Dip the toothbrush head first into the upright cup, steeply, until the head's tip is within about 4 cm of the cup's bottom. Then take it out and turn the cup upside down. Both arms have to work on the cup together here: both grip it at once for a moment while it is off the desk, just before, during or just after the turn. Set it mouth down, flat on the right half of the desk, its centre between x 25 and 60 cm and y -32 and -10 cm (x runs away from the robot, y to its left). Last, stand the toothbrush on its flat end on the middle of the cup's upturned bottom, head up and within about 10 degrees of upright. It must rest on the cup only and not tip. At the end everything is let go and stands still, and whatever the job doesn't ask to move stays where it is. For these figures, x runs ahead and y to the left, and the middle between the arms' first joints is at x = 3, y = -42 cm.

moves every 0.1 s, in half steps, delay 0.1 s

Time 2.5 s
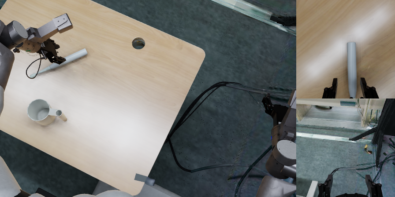C573 R604770335523557579596502470070e557733209 L425794383533592520546503411048e399711290

L522552496498498498500
L524548502
L521538508
L515524509
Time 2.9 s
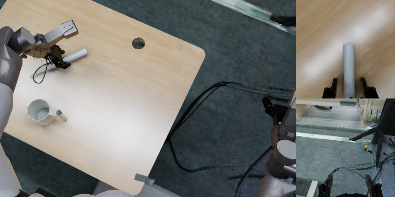C573 R604770335523557579596502470070e557733209 L428804383533592520547502411048e403713292

L510514505
L508504503502502500460
L506502502500502500460
L506500502500502500465
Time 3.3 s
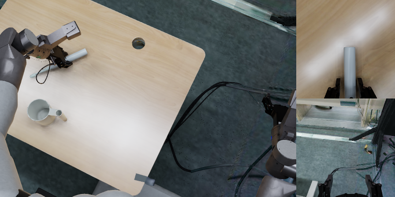C573 R604770335523557579596502470070e557733209 L429805383533592520546502411023e406713293

L504500502500500500478
L504500500500500500477
L504500500500500498477
hold
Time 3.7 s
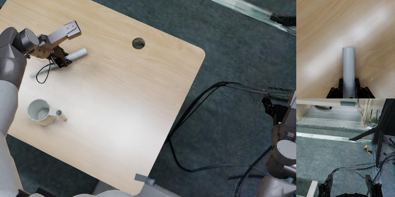C573 R604770335523557579596502470070e557733209 L429805383533592520546502411023e406713293

hold
hold
hold
L502486500
L502470500
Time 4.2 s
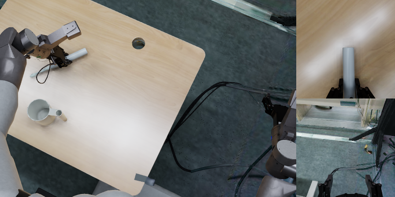C573 R604770335523557579596502470070e557733209 L430805383534592519546501411023e405713292

L498448506506498502490
L499434510510496503490
L514440519532482501490
L526452528554470502490
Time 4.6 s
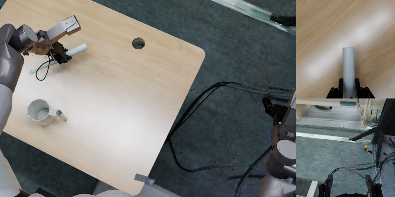C573 R604770335523557579596502470070e557733209 L431792387531589533553513416023e401715285

L535466507554470502490
L536468499550470498490
L528460500552470498490
L528458494552470498490
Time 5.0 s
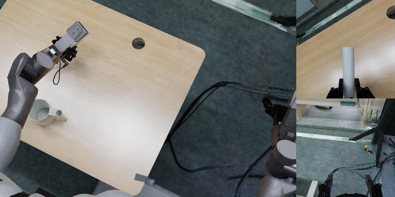C573 R604770335523557579596502470070e557733209 L436784390517568571569543442023e405725265

L523452482552470494490
L518446472552470492490
L504438454549470490490
L497430442549472486490
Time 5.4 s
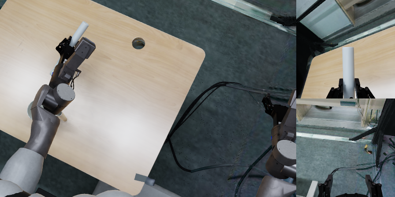C573 R604770335523557579596502470070e557733209 L439772386501535594580556478023e416732247

L480424423549476482490
L471422410547478480490
L458426397541480481490
L453426393538484477490e468466424
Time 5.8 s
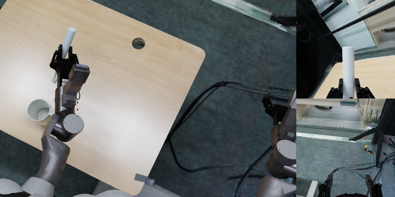C573 R604770335523557579596502470070e557733209 L434755369488502599588546510023e421730230

L445430390538486477490e450458432
L449436392536492479490
L445448390536492475490
L439454389538488473490
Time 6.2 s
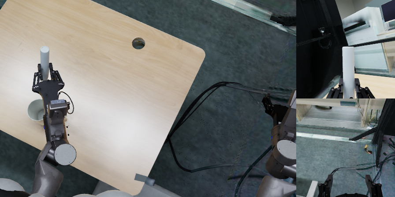C573 R604770335523557579596502470070e557733209 L423740347477477595593523528023e416723218

L458482425523492484490e465474483
L477504460509498493490e454484504
L497504488
L500502496
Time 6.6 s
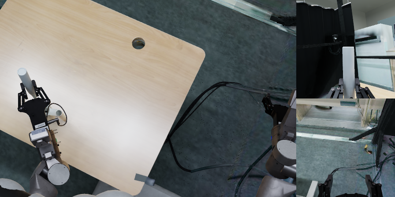C573 R604770335523557579596502470070e557733209 L416738336471469591594511534023e412719214

hold
hold
L498512498
L498528496
L496558496
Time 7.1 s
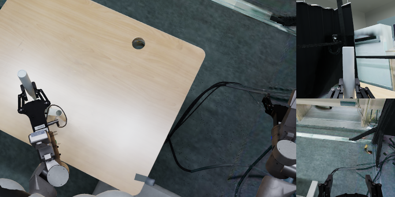C573 R604770335523557579596502470070e557733209 L416741336472468591594511533023e412720216

L494578494e505524536
L491592493e511528541
L496592494
L496570496
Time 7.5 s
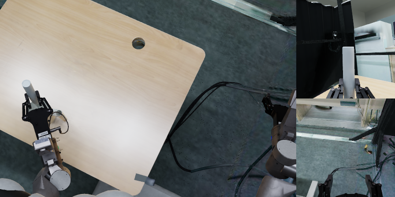C573 R604770335523557579596502470070e557733209 L414758334472468590594511533023e414724221

L498548498
L500520502
L500506502
L502482504
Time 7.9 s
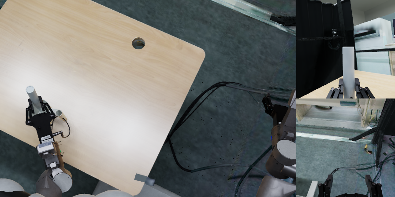C573 R604770335523557579596502470070e557733209 L414764333472469591594512533023e416727224

L502468504
L506434506
L507410509
L511392509
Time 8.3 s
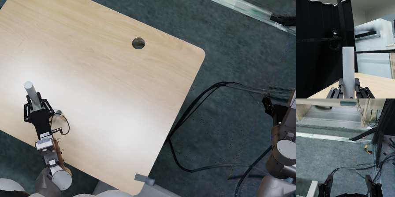C573 R604770335523557579596502470070e557733209 L415753335471469591594512533023e414724220

L509390509
L550442526489504513490
L594492543476506526490
L622528546466510531490e510520527
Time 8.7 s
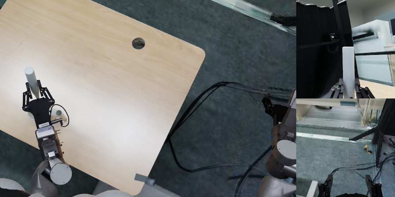C573 R604770335523557579596502470070e557733209 L425742340476475594592525530023e411721217

L630536548465512533490e509524537
L634542543467516533490
L632544542468514531490
L631550534468512529490
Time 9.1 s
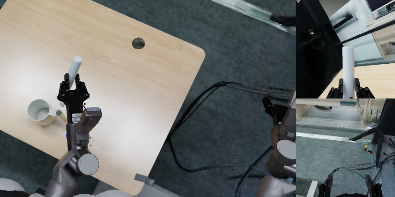C573 R604770335523557579596502470070e557733209 L454754350490500599583556509023e416727225

L631550532468514529490e537534559
L632556522468518529490e529530566
L632554518468520529490
L627560502462524527490
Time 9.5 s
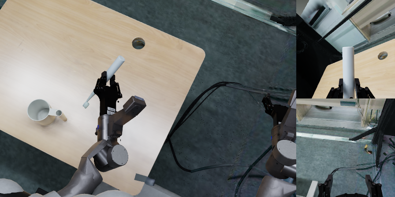C573 R604770335523557579596502470070e557733209 L480767353499525597568571482023e423732236

L624560492460528525490
L604558472458534523490e495510567
L587556457457538519490e476504572
L557546441459540515490
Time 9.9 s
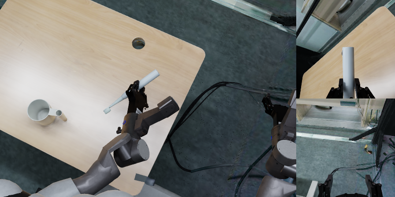C573 R604770335523557579596502470070e557733209 L498781347513553584550569448023e423733246

L539538431457542511490
L512530421456544507490
L495524418458544505490
L475522412458544505490e416456553
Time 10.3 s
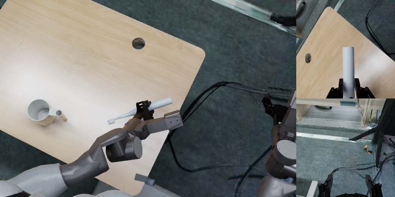C573 R604770335523557579596502470070e557733209 L503790329532579553525547415023e410729259

L465518413458544505490e422450550
L453516409456544506490
L444516408454546508490
L446526426462538507490
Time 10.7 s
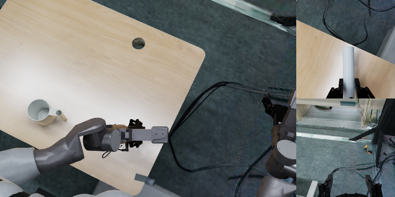C573 R604770335523557579596502470070e557733209 L495795307540591510493514401023e396720269

L452536446472528504490
L470546472486514503490
L488548497
L500532502
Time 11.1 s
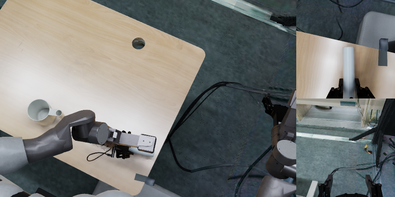C573 R604770335523557579596502470070e557733209 L489803300538592495480502402023e392715273

L502518500
L502506502
hold
hold
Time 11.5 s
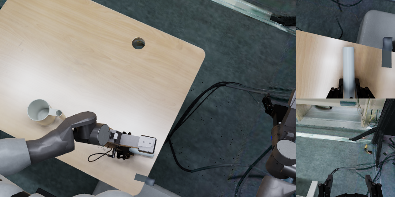C573 R604770335523557579596502470070e557733209 L489805300538592494480502402023e393716273

hold
L500502502500500500525
L500502502500500500525
L500500500500500500521
L502498500500500500505
hold
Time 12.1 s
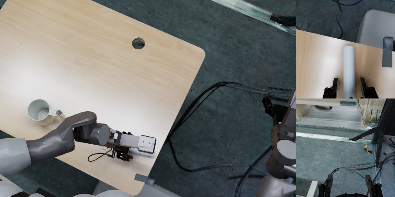C573 R604770335523557579596502470070e557733209 L489805300538592494480502402047e393716273

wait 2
L500482500
L500464500
L485438511500500504500
L470422520501500510500
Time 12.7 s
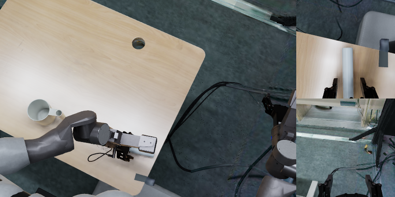C573 R604770335523557579596502470070e557733209 L488799299537593493480500402047e391713275

L428428548504502522500
L391444565502502530500
L370454577504498530500
L369456573506498526500
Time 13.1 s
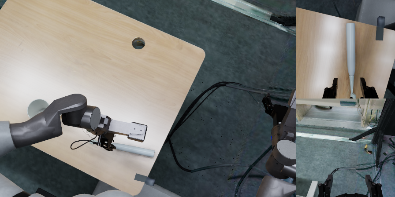C573 R604770335523557579596502470070e557733209 L469787309520598493480497402047e384701282

L369454565506498526500
L369450563506496524500
L370448561508494525500
L366450553510492529500
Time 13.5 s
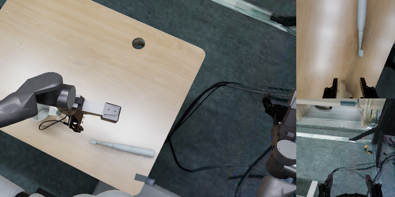C573 R604770335523557579596502470070e557733209 L443778322503600498483498401047e377684284

L410474531508494519500
L447496518505498512500
L478506504
L488502501
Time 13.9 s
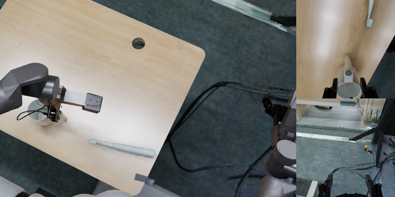C573 R604770335523557579596502470070e557733209 L431774326493600501486501401047e374674284

L496502498
hold
hold
hold
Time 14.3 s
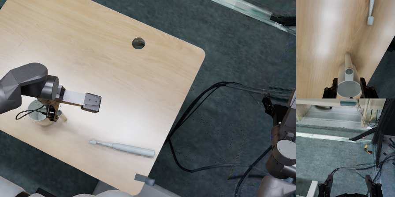C573 R604770335523557579596502470070e557733209 L431774327493600502486501401047e374674284

L498510498
L496520498
L494540500
L494556500
L496556496
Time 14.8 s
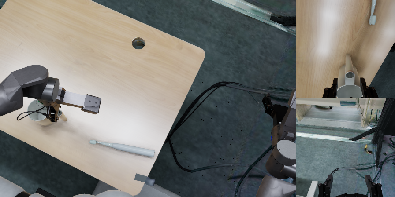C573 R604770335523557579596502470070e557733209 L430781327493600502485501401047e374678284

L496548496
L498532498
L498518498
L500508500500502500460
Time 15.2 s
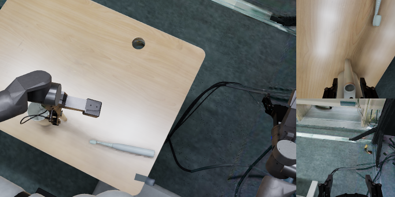C573 R604770335523557579596502470070e557733209 L429788326493600501486500401047e375683283

L498502502500502500460
L500500500500500500465
L500500502500500500479
L500500502500500500478
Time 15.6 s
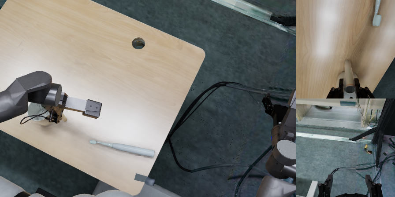C573 R604770335523557579596502470070e556733209 L429789326493600501485500401022e375683283

L500500502500500500478
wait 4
R490500499 L500484500
R482500495 L500468500
R439498489503490514494 L502446504504502500490
R404498484506484526494 L506436506508504497490
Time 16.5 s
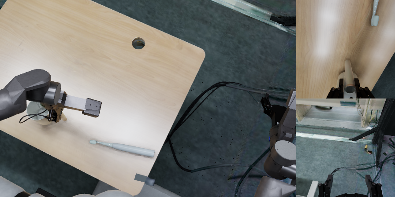C573 R599770335519557580596506473069e555733207 L430783326494600501485500401022e375679284

R392498479507478538493 L533462513525520486490
R392500477508472546500e505500463 L556494520540536477490
R402498474508472546494e511498467 L566514501540540477490
R401500470506472544500 L568518495538536477490
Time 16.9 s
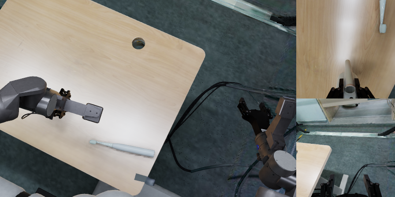C573 R576768331486553584593537493061e554734201 L441779332511596527467529410022e373671283

R397498468504472544494 L575516488538536475490
R399500468500472544500 L577512484540534473490
R401502468496474544495 L576508476538532469490
R399500466496472544500 L570504474538530469490
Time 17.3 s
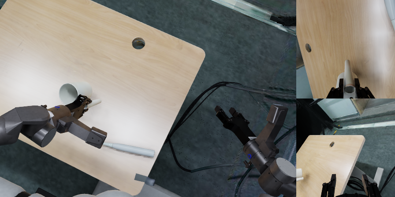C573 R554767325453541578575565511055e555734199 L458779332540577549456563436022e372675280

R401498466494472545495 L562496471538528469490
R405498467489472543500 L558490467537526465490
R410496473487470543495 L551484464537524463490
R414494475485470543500 L545482462537524463490
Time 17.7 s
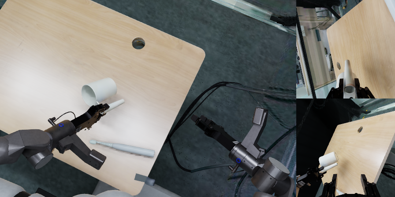C573 R533766318427525563546587519050e556733201 L472774326568546557466589468022e373686275

R418496478485470543500 L541478463539524463490
R418494480485468543500 L537474465539524463490
R421496490485470539500 L539468467539522463490
R424494500487474533500e519486567 L540466469541522463490e544580470
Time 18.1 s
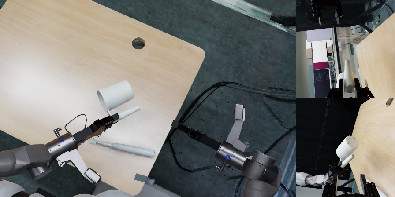C573 R516764313410505544513598516048e559732210 L481767317586508550490600500022e377699269

R440496507494486521500e516488545 L536476479526514474490e534558479
R460504507496492506500 L528490498511504489490
R482504503 L516490501506502496490
R492498503 L506494500
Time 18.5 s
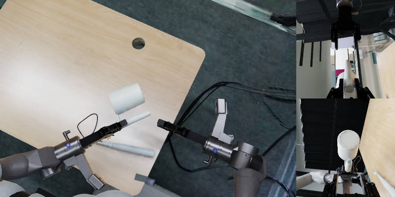C573 R507764314407497537502599513048e561731217 L487764314590492544503599513022e382708266

L500498500
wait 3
R488500503
R481502508
R463502515
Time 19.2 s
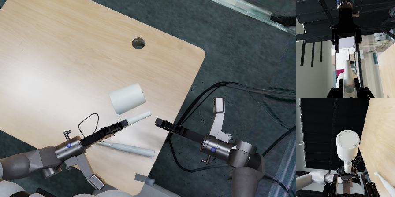C573 R505764315407497537502599513048e559731219 L487764314589492544503599513022e383708266

R449504520
R447498520e487498515
R453498518e493498515
R471502510
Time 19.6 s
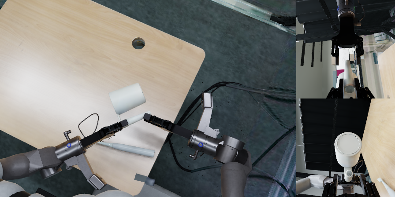C573 R496764319407497537502599513048e556731222 L487764314589491544503599513022e383708266

R485500507
R494500504500502500460
R498500500500502500460
R500500500500502500464
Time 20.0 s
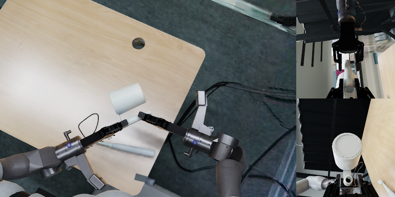C573 R494764320407497537502599513017e555730223 L487764314589492544503599513022e383708266

R502502500500500500483
R502502500500500500483
R502502500500500500483
hold
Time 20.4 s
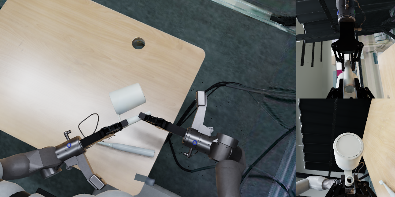C573 R494764320407497537502599513017e555731222 L487764314590492544503599513022e383708266

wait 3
L500500502500500500526
L500500502500500500526
L500500502500500500522
L500502500498500500505
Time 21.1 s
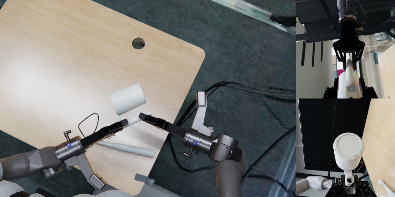C573 R494764320407497537502599513017e555731222 L487764314589491544503599514047e383708266

hold
hold
hold
L483502493
L469504484
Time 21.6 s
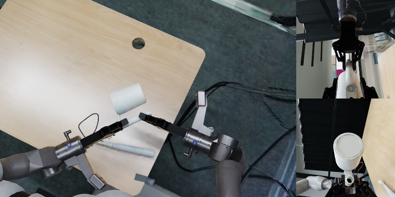C573 R494764320407497537502599513017e555731223 L486763314589491544504599513047e382707266

L438508475500502504500
L413510471498504506500
R502504502504500496490 L406496532497512512500
R504508504505498492490e523492508 L415478589495520518500
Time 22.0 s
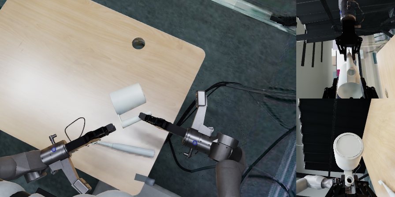C573 R494764320407498537503599514017e557730223 L472764311592495540501599510047e378700268

R504518504518488470490e540486519 L420464625501506512500
R508530503530480447490 L421466621500492506500
R511524509536480445490 L442480579500490502500
R509520509536480447490 L460486551502490500500e496496494
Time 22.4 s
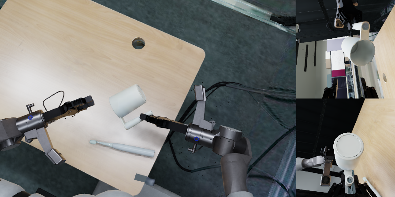C573 R496769321406519529528590533017e563727226 L457758334592500540496599510047e375691274

R510526505534480449490 L482496522e497504488
R513524507536480451490 L492502505
R515528507538480451490 L498504498
R515526507538480451490 L498504498
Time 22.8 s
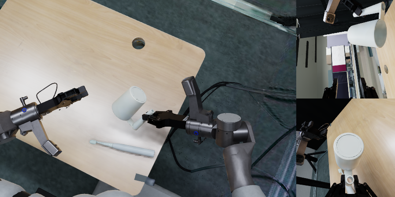C573 R498775322415546525551563559017e569724229 L455757336591499542496599510047e374691274

R515526507538480453490
R515526507538478453490
R514530505542476450490
R514528503544476448490
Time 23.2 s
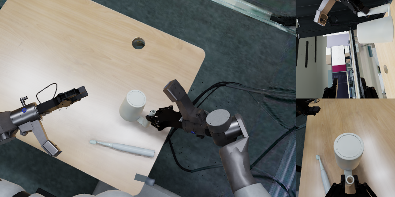C573 R502781325431566530556523580017e573722229 L455757336591499542496599510047e374691274

R508536499529482466490
R500544498517490483490
R504548500507498491490 Le499506488
R498542494 Le499506486
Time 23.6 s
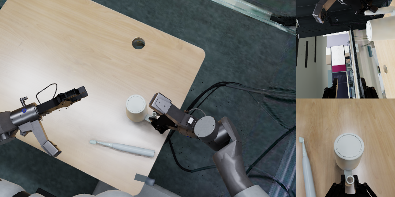C573 R504788325440572535551500586017e575721229 L455757336591499542496599510047e374691273

R498528496
R498516498
R496506500
R496504500
